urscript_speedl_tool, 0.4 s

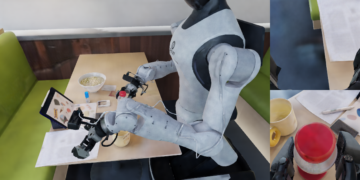R -80 620 801, -61 33 -72, -77 -2 64, 64. L -221 569 458, -79 61 2, 2 -1 100, 120. Camera 767, 0 57 82, 100 0 0

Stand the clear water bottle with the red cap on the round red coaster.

speedl(in_tool([0.040, 0.005, -0.007, 0.02, -0.01, 0.00]), a=5) # right
rq_move(169) # right
speedl(in_tool([0.000, 0.000, 0.000, 0.00, 0.00, 0.00]), a=5) # left
rq_move(0) # left
